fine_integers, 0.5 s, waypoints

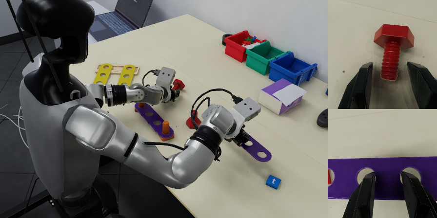R 392 -219 81, 68 -2 -73, -12 -99 -8, 30. L 439 135 16, 81 36 -46, 40 -92 -1, 41. Camera -188 -595 708, 49 61 -63, 78 -63 0
39248,-21896,8135,-28860,2154,-11375,3045,43871,13451,1567,-24600,-5056,-14889,4114

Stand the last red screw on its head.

39240,-21907,8123,-28864,2157,-11371,0,44250,13619,1388,-24474,-5047,-15027,0
